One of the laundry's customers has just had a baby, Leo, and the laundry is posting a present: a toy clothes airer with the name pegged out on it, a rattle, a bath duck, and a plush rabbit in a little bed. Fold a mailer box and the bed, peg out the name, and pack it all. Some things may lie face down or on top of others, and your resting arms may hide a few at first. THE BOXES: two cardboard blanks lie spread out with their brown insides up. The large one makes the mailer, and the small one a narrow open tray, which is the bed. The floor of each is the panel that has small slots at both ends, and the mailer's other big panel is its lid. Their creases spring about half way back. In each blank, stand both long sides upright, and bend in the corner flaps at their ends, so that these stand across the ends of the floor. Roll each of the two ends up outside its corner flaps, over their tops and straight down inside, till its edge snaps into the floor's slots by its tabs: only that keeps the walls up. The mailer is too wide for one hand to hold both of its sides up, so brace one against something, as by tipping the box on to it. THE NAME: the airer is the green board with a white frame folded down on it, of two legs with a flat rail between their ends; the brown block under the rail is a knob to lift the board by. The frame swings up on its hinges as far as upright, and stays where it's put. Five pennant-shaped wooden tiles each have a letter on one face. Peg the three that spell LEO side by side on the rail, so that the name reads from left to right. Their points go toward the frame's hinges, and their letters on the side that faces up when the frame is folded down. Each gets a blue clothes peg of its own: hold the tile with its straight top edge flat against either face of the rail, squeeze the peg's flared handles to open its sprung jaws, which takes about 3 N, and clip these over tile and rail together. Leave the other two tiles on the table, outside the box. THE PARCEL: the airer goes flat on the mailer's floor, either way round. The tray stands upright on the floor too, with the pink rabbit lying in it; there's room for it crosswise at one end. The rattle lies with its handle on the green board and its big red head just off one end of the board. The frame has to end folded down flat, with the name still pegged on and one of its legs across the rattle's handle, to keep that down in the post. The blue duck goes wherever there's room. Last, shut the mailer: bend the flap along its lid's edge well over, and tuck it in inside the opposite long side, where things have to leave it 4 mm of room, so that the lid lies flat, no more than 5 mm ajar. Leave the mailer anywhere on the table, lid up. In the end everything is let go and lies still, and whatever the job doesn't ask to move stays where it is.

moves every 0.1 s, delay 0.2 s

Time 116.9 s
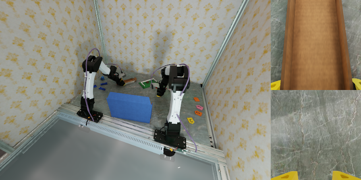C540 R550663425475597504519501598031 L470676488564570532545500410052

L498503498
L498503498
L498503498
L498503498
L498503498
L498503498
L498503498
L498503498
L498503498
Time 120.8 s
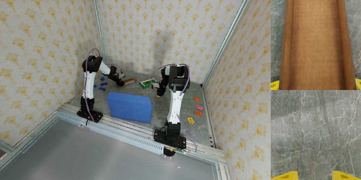C540 R550663425475597504519501598031 L469677488562571532545500411053

L501501498
L501501498
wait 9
L500486498
L500470498
L508457485500505500490
L516445472500511500490
L523441465503515499490
L529441464506518497490
L528445468509518495490
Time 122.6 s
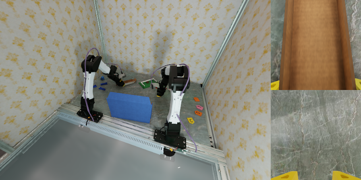C540 R550663425475597504519501598031 L470675482561575524543494410053

L526450468509518494490
L526452467509518494490
L527451468510518493490
L530452468510519492490
L531454467510519491490
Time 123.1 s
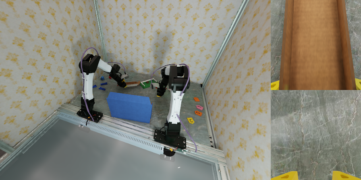C540 R550663425475597504519501598031 L477669468563577512528492404053

L530458468510518491490
L532463467510518491490
L535466469510517491490
L535467472510516491490
L537470475509515490490
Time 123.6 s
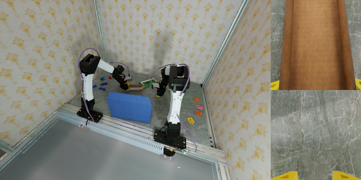C540 R550663425475597504519501598031 L487666452564577498508491401053

L539474477509514489490
L539477480509513489490
L542482481509512489490
L544488483508511490490
L541489488507509490490
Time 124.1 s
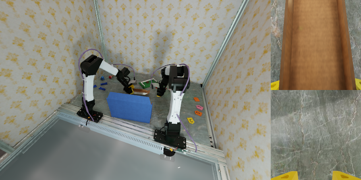C540 R550663425475597504519501598031 L497666440563577489492492401053

L538490495507506489490
L537488503508504488490
L533481509509502488490
L530481511509501488490
L528483512509501489490
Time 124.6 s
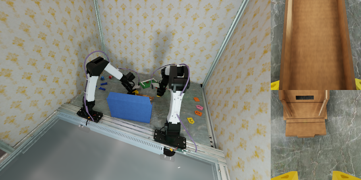C540 R550663425475597504519501598031 L506675430561576481482490402053

L527486512509501490490
L525488511508501491490
L522488510507500492490
L519490509506500493490
L516493508506500495490
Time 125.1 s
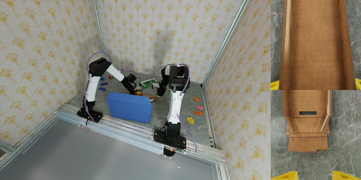C540 R550663425475597504519501598031 L510677430565574482480493402053

L513494507505500496490
L512497507505500496490
L510499506504500497490
L509500506504500497490
L507500504503500498490
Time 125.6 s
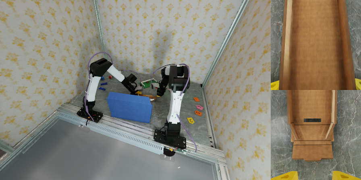C540 R550663425475597504519501598031 L513677431568572484480496402053

L506500504
L505500503
L504500503
L504500502
L504500502
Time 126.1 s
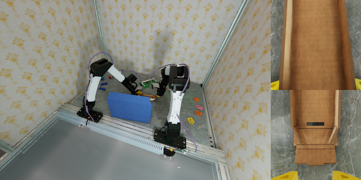C540 R550663425475597504519501598031 L514677432569571484480498402053

L504500502
L504500502
L504500502
L504500502
L504500502
L504500502
L504500502
R496509501 L504500502
R492517502 L504500502
R493518502 L504500502
R495521502 L504500502
R497522503 L504500502
R499523503 L504500502
R500523502 L504500502
R500519502 L504500502
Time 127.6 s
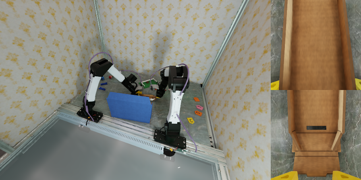C540 R549667425475597504519501598031 L514677432569571484480498402053

R500513502 L504500502
R500509503 L503500502
R500508502 L504500502
R500508501 L504500502
R500508501 L504500502
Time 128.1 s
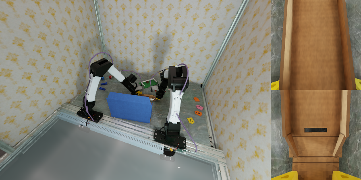C540 R549671425475597504519501598031 L514677432569571484480498402053

R500507500 L504500502
R500505500500501500537 L504500502
R500502500500501500537 L504500502
R500500500500500500519 L504500502
L504500502
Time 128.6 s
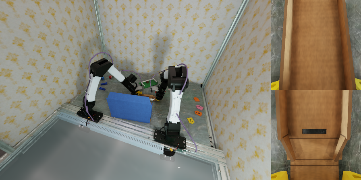C540 R549673425475597504520501598058 L514677432569571484480498402053

L504500502
L504500502
R497500501 L504500502
R494501501 L504500502
R492502502 L504500502
R490502502 L504500502
R490502503 L504500502
R491502503 L503500502
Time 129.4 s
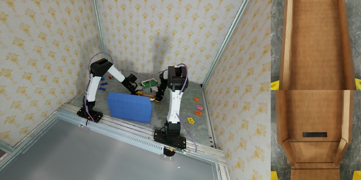C540 R548673425475597504520501598068 L514677432569571484480498402053

R494501503 L504500502
R496500502 L504500502
R498499502 L504500502
R498499502 L503500502
R498499502 L503500502
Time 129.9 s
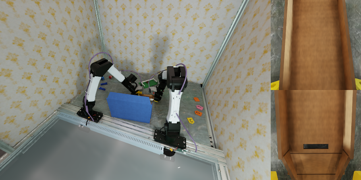C540 R546674426475597504520501598068 L514677432569571484480498402053

R498499502 L504500502
R498499502 L504500502
R499499502 L503500502
L504500502
L504500502
L504500502
L504500502
L503500502
L504500502
L504500502
L504500502
R500499502501500500460 L504500502
R500499501501500500460 L503500502
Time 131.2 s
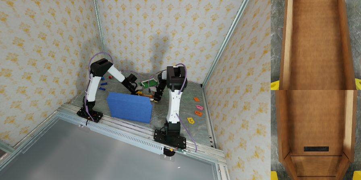C540 R545674426475597504520501598068 L514677432569571484480498402053

R500499501500500500460 L504500502
R500500500500500500478 L503500502
R500499500500500500490 L503500502
L503500502
L504500502
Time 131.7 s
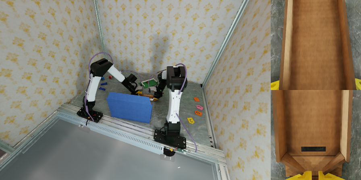C540 R545674426475597504520501598006 L514677432569571484480498402053

L504500502
L504500502
R496500500 L503500502
R491500500 L503500502
R492500500 L503500502
R493500500 L503500502
R497500501 L504500502
L503500502
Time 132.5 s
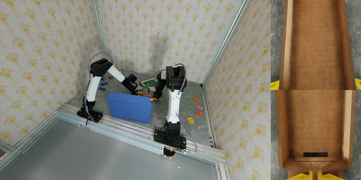C540 R544674426475597504519501598005 L514677432569571484480498402053

R502486501 L503500502
R505473500 L504500502
R511469497497506502500 L503500502
R516471491493513504500 L504500502
R516479487487524508500 L503500502
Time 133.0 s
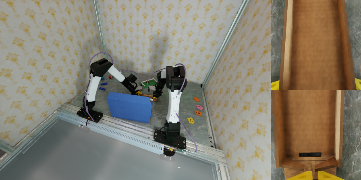C540 R543671428475597505520500598005 L514677432569571484480498402053

R515485486484533512500 L503500502
R510490487481539515500 L503500502
R506496486479541517500 L503500502
R504500487478543518496 L503500502
R504502487477544519500 L503500502
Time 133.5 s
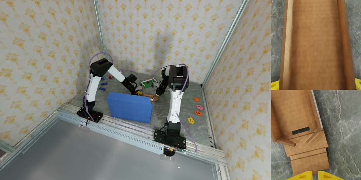C540 R550666428469595503549513586005 L514677432569571484480498402053

R504502488477544519500 L503500502
R503501489477544520500 L503500502
R503502489477544520500 L503500502
R502503488477544520500 L503500502
R502505486476545520500 L504500502
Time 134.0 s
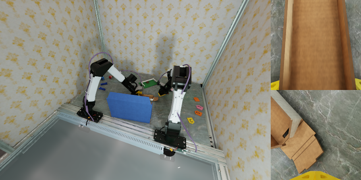C540 R555667427455589504581539545000 L514677432569571484480498402053

R503506488477545520500 L504500502
R501504493484532515500 L503500502
R498500497492520511500 L503500502
R494505499497510510500 L503500502
R492512497499505510500 L503500502
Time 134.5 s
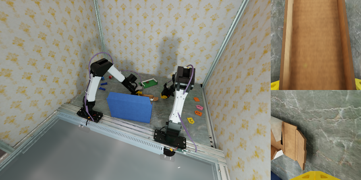C540 R558669424444583508582556493000 L514677432569571484480498402053

R491518497500503511500 L503500502
R492523496500502511500 L503500502
R494517496500502510500 L503500502
R496508496501502507500 L503500502
R498501497501502506500 L503500502
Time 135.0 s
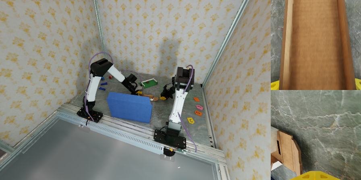C540 R556674425439578510577562486000 L514677432569571484480498402053

R498500496501501505500 L503500502
R498499495500501505500 L503500502
R498499495500501505500 L503500502
R498500495500501504500 L503500502
R498500496 L503500502
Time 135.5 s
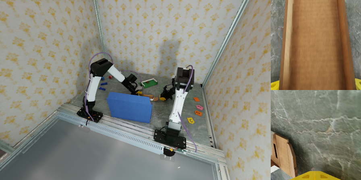C540 R556675425437577511576564486000 L514677432569571484480498402053

R498500498 L503500502
L503500502
L503500502
L503500502
L504500502
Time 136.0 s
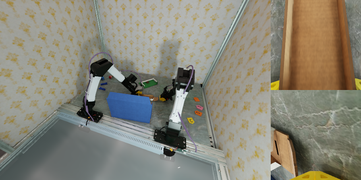C540 R555675424434574512573567484000 L514677432569571484480498402053

R499500501 L503500502
R497500502 L503500502
R495500503 L503500502
R493500503 L503500502
R492500502 L503500502
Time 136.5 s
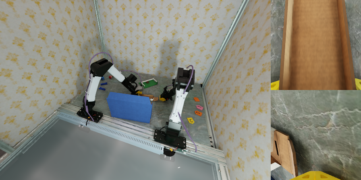C540 R556676424434574512573567485000 L514677432569571484480498402053

R490499502 L503500502
R488495502 L503500502
R488490504 L503500502
R487486504 L503500502
R485483505 L503500502
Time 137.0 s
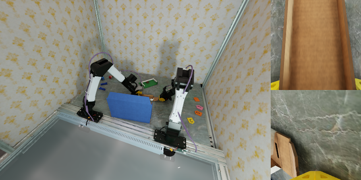C540 R554676424434575512573567486000 L514677432569571484480498402053

R488482505 L504500502
R489482505 L503500502
R485482505501501500527 L503500502
R481482506501501500527 L503500502
R478484506501501500516 L503500502
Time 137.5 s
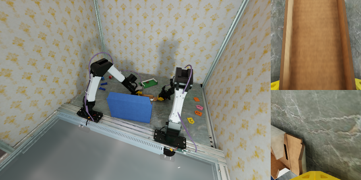C540 R551675425434575511573567485000 L514677432569571484480498402053

R478485507 L503500502
R480489506 L503500502
R482491506 L503500502
R483493506 L503499502
R484495506 L503499502
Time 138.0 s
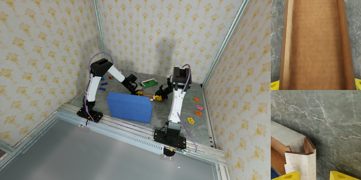C540 R545673426434575510573567484027 L514677432569571484480498402053

R487496505500501492500 L503499502
R489496504499501485500 L503499502
R494496504498501480495 L503499502
R499496503498502478495 L503499502
R504495505498503479500 L503499502
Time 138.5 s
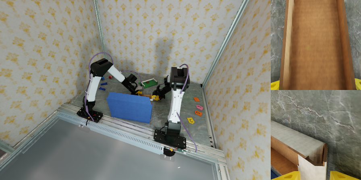C540 R540674427437577509576564485026 L514677432569571484480498402053

R503494505498503479500 L503499502
R504494505498502479500 L503499502
R504493505498502478500 L503499502
R505492504498502478500 L503499502
R506491504498502478500 L503499502
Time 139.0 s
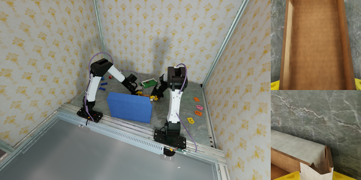C540 R538675427453588506587547483023 L514677432569571484480498402053

R507491504498503478495 L503499502
R507491504498503479495 L503499502
R507493504498503476500 L503499502
R506495504497502473500 L503499502
R505496504497502475500 L502499502
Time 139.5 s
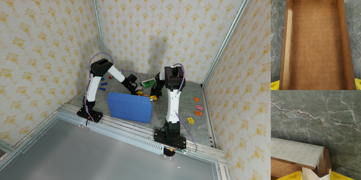C540 R539676427473596502595527482019 L514677432569570484480498402053

R505497504497503477500 L502498501
R506497504498503484495 L502498502
R506497504499503489495 L502498502
R505497503500502492494 L502499501
R504497503500501493505 L502499502
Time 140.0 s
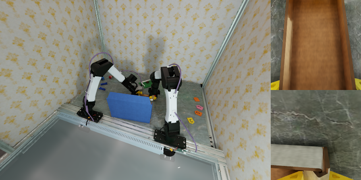C540 R539676427493600499598506481018 L514677432570570484480498402053

R504497503500501493500 L502499501
R503497503500501494500 L502498501
R502497503500501494500 L502498501
R502497503500500495500 L502498501
R502497503501501496500 L502498501
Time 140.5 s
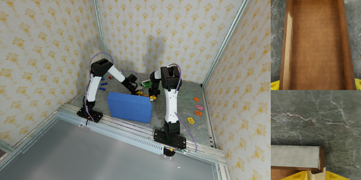C540 R540676427496600498598504481013 L515677432570570485480499402053

R501497503 L501498501
R501497503 L501498501
R500498502
R500498502
R500499502
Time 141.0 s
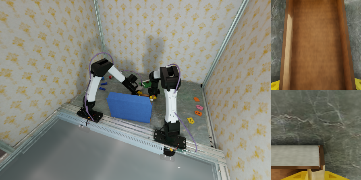C540 R540676427500600498598499480013 L515677432569571485480499402053

R500499502
R500499502
R500499502
R500499502
R500499502
R500499502
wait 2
R500499501500500500490
hold
R499499502501500501493
R498499502501500502493
R498499502501500502493
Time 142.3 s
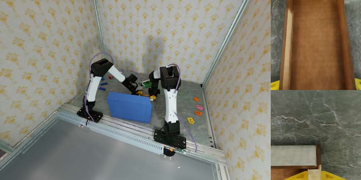C540 R541676427501600498598498480008 L515677433569571485480499402053

R498499502
R499499502
R499499502
R499499502
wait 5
R498499500
R498499500
hold
hold
R499499500500500501519
R499499500500500501519
R499499500500500500515
R503500497
R506501495498500496500
R506501496498500496500
